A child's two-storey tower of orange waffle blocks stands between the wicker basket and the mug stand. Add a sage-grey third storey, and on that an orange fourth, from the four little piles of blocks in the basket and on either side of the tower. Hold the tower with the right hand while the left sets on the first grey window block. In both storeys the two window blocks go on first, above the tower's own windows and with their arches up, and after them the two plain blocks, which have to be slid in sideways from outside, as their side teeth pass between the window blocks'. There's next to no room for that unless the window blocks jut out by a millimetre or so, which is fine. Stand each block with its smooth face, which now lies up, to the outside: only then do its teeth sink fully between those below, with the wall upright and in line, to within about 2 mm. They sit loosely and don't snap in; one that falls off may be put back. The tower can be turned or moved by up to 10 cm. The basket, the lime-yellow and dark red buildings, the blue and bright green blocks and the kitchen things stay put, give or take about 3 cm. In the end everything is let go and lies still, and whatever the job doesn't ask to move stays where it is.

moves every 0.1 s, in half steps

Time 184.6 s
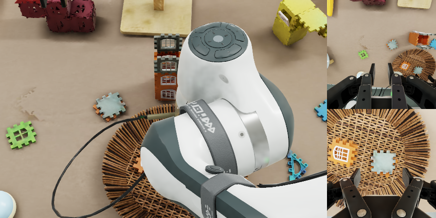C560 R510697341499600500600501490072e566585245 L453641384499600500600501501028e407581275

R505500494 L499500494
R507500495
R505498497 L503502503
R506498499 L505502504
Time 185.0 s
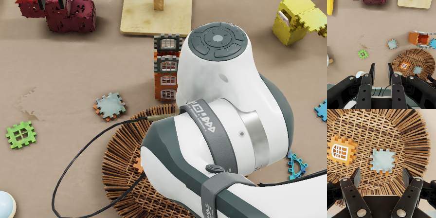C560 R511697341500600499600500491072e566585245 L453641383499600500600501502028e407581273

R504498501 L505502504
R504498501 L503500503
L502500504
L502500504
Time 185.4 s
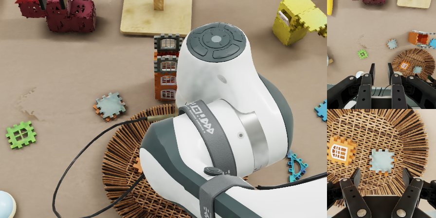C560 R511697341501600500600499491072e565585244 L454641383499600500600501502028e407581273

L501500506
L501500506
L501500506
L502500504
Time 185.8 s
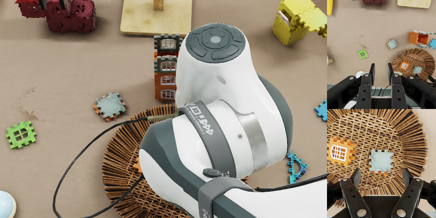C560 R511697341501600500600499491072e565585244 L453642383499600500600501502028e407581274

L502498504
L500498503
L500496503
hold
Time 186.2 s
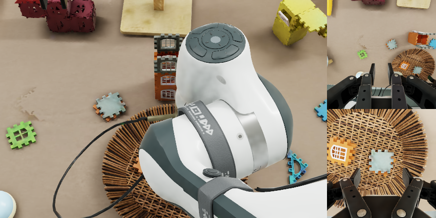C560 R511697341501600500600499491072e565585244 L454641384500600500600500501028e407581274

hold
hold
hold
hold
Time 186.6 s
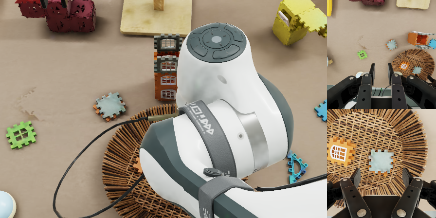C560 R511697341501600500600499491072e565585244 L454641384500600500600500501028e407581274

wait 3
R498510499
R498518499
R497536500
R496552502
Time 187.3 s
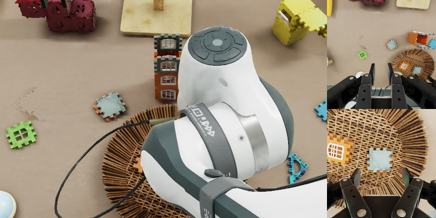C560 R512699340501600499600499491072e565585245 L454641384500600500600500501028e407581274

R494560508
R495560512
R494550513
R493540515
